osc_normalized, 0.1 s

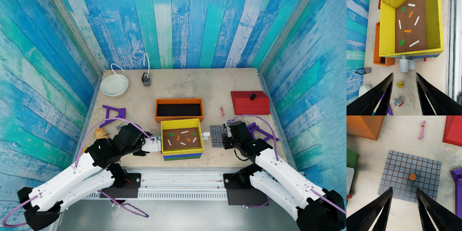R 207 -238 66, 54 8 -84, 21 -98 5, 43. L 155 144 165, 47 -47 -75, -86 -7 -50, 45. Camera -108 22 852, 49 3 -87, 1 -100 -2

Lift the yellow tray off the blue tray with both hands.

[-0.011, 0.025, 0.033, -0.027, -0.028, 0.109, 0.03, -0.004, -0.005, -0.007, 0.006, 0.004, -0.006, 0.04]
